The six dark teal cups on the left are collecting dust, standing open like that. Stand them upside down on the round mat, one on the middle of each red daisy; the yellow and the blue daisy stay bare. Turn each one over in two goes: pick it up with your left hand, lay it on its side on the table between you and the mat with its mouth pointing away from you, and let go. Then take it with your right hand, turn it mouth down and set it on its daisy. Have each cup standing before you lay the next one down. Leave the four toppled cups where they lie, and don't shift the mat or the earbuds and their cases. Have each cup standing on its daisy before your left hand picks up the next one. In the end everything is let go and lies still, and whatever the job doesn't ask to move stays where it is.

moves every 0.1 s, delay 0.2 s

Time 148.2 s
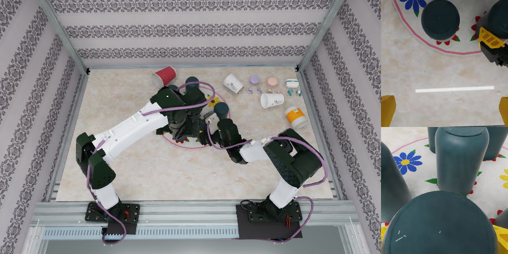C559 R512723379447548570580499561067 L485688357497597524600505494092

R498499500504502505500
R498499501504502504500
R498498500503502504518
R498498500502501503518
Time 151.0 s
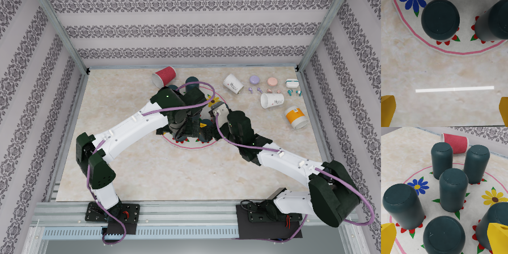C559 R516696373447543573581500559084 L485688357497597524600505494092

L463497508498494502500
L457494507499493501500
L455490504500494501500
L454488503501494500500
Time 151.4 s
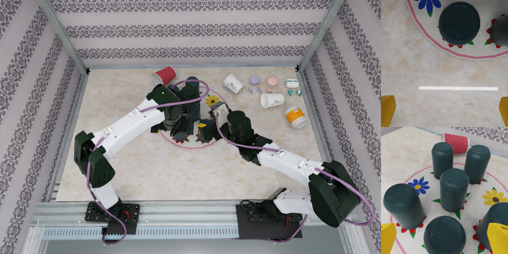C559 R516696373446543573581500559084 L478690360492597521600508499092

L455489502501494500500
L469491499500496500500
L473492498501496499500
L476493498501496499500
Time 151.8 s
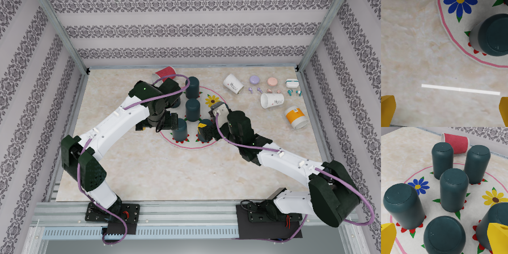C559 R516696373446543573581500559084 L464689363489597520599510508092

L478493496501497498500
L480491499503496497500
L484492498503496497500
L487492499503497497500
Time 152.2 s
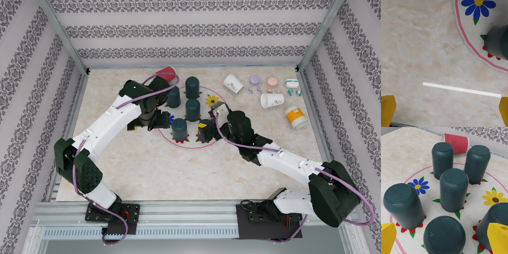C559 R516696373446543573581500559084 L457689363487597518599511513092

L488492499504496497500
L490492499504496496500
L492492499504496496500
L493492500505496496500
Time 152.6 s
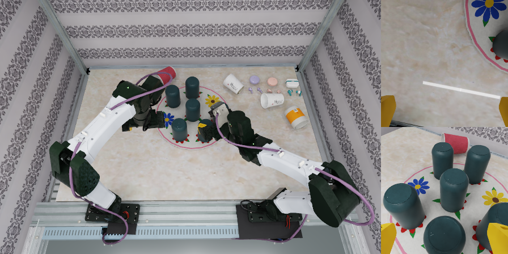C559 R516696373446543573581500559084 L452689363486597518598511517092

L493493501505495496500
L492493500505495496500
L492492501505495496500
L495491501504496496500
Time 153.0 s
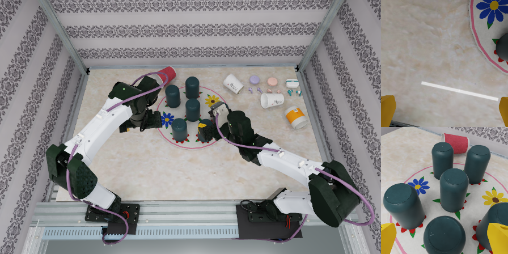C559 R516696373446543573581500559084 L450690362487597518598509520092

L497491501504497496500
L499492500504498497500
L500492500504498497500
L499492500504499497500
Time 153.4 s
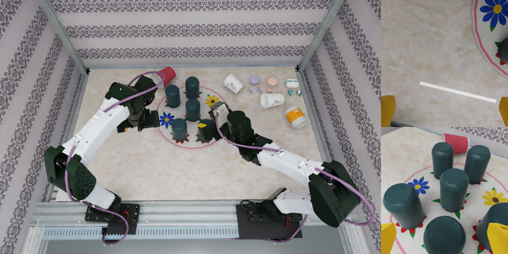C559 R516696373446543573581500559084 L448690363487597519597508522092

L499492499504499497500
L499493499503499498500
L500496500
hold
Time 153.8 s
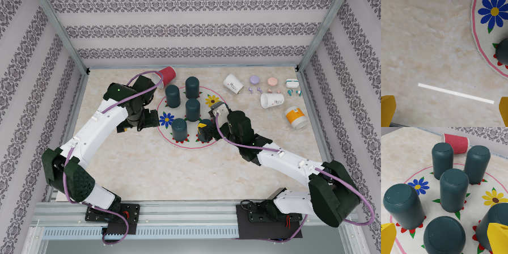C559 R516696373446543573580500559084 L448688363489597521597506522092

hold
hold
hold
hold
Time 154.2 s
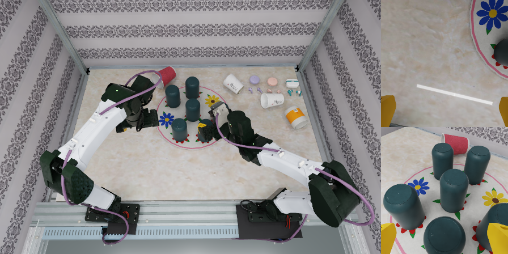C559 R516696373446543573580500559084 L448688362489597522597505523092

hold
hold
hold
hold
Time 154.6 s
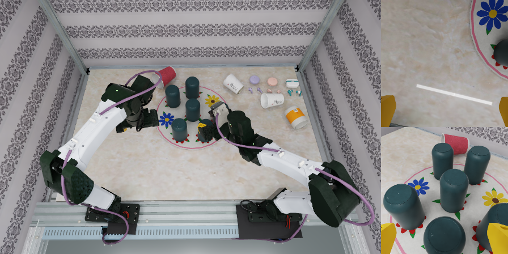C559 R516696373446543573580500559084 L448688362489597522597505523092

hold
hold
hold
hold
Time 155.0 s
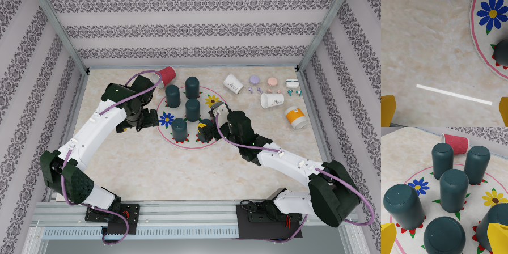C559 R516696373446543573580500559084 L448688362489597522597505523092

done
